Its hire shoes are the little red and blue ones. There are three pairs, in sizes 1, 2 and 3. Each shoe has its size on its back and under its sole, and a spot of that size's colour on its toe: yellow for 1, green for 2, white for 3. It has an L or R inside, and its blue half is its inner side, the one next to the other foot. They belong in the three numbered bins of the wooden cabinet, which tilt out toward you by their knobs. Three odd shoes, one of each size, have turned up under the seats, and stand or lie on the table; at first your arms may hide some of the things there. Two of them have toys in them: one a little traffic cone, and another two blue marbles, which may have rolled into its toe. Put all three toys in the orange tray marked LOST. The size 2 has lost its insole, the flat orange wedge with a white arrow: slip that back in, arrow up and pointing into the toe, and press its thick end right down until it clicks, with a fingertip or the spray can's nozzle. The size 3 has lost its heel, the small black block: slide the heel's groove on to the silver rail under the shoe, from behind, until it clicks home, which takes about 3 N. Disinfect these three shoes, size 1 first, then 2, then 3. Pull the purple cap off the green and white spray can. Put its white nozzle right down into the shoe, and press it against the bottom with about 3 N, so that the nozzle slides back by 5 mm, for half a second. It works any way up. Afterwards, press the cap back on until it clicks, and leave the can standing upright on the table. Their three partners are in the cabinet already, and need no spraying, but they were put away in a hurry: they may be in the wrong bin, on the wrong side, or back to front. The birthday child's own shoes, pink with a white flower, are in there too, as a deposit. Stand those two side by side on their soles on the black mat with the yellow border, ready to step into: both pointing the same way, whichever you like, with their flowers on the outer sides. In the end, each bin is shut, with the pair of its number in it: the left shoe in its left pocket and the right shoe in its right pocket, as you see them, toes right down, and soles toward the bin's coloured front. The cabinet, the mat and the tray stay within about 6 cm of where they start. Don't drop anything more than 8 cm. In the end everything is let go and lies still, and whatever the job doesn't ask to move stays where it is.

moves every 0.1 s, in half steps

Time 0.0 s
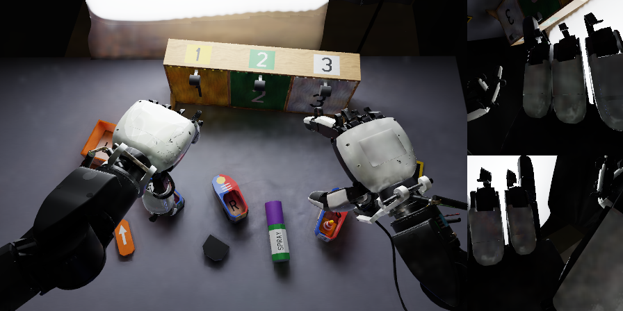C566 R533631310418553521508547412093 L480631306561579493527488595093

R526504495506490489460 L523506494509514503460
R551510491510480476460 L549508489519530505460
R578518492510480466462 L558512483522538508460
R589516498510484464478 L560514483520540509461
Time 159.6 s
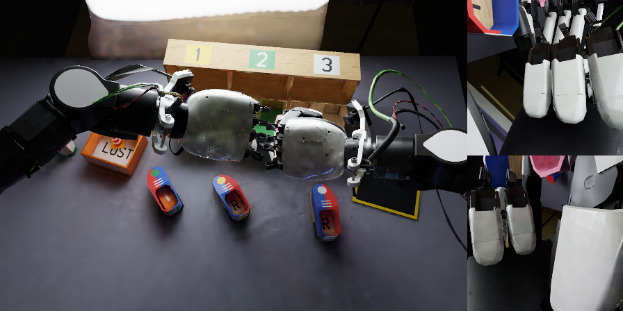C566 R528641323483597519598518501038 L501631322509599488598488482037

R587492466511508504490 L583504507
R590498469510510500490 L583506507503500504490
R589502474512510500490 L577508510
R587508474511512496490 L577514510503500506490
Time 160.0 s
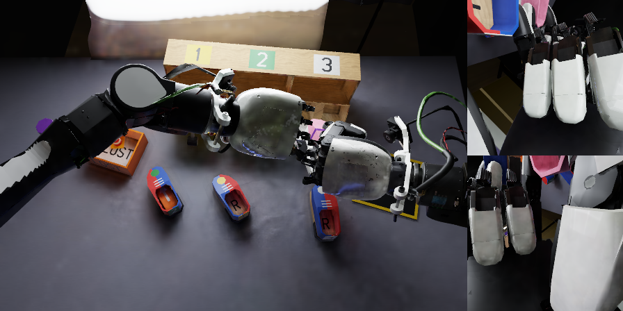C566 R543641318482594530598519498038 L516632323507599488598491483037

R587514474509514492490 L575522511501498506490
R585514474509512492490 L573528511503498508490
R581518477508512490490 L564540515501494508490
R580526479508514486490 L556550518502492510490
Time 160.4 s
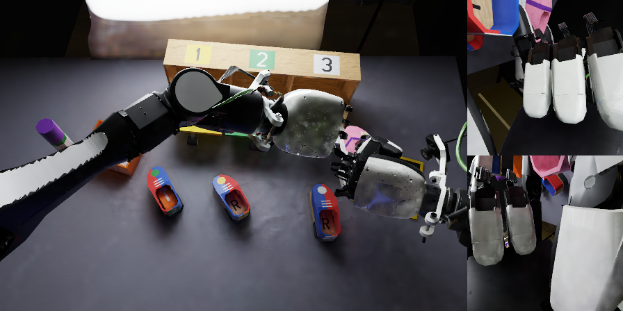C566 R556643315489592537598516492038 L528636325504599489599494485037

R575530478508514486490 L551556521502490512490
R567538478508514486490 L531534515503494508490
R559548479507514484490 L513512506
R549550481506512487490
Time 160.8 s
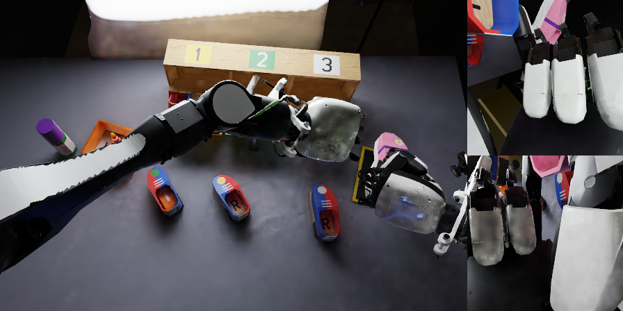C566 R572650313506588547598505480038 L535644327499599490599500488037

R527538483501506494490 L496502503
R512534488502504498490 L496502503
R509530496506506497490
R510532498506506497490
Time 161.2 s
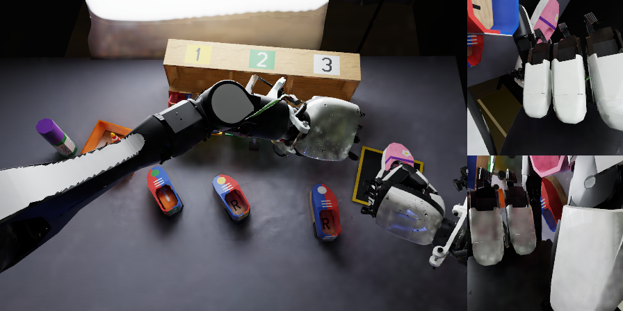C566 R576657311512587549597501476038 L535644327499599490599500489037

R505528495504506499490
R502522498
R500516500502504502490
R502512502504504499490
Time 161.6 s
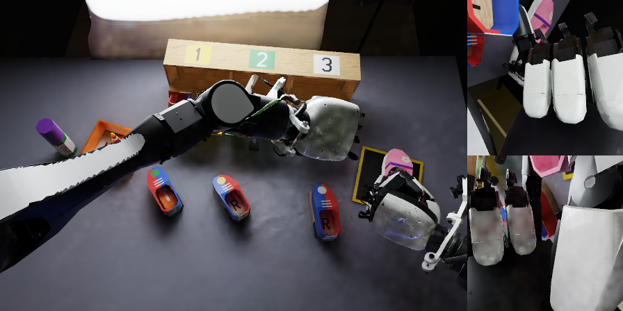C566 R577662310515586550596500472038 L535644327499599490599500489037

R502510502504504499490
R502510502
R504510501504502501490
R503504504
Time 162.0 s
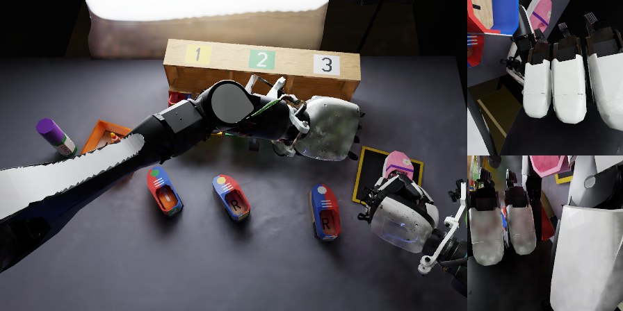C566 R578664309516585551596499471038 L535644327499600490599500489037

hold
R497494505
R499492506
R499492506
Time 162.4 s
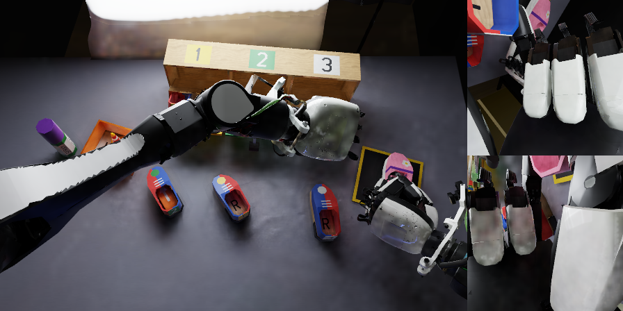C566 R578665309516585551596499471038 L535644327499600490599500489037

R499494504
R498496502
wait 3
R529504491 L502514510
R556510484 L502528520
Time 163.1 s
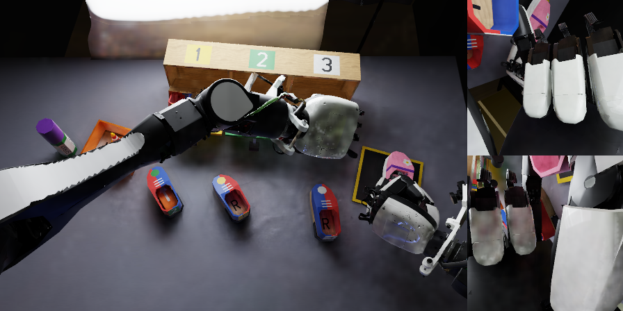C566 R580664309514584552596502471038 L534644330499600492599500489037

R558512483 L499528518
R537524491 L502530524
R516532497 L508530533
R504530497 L507520525
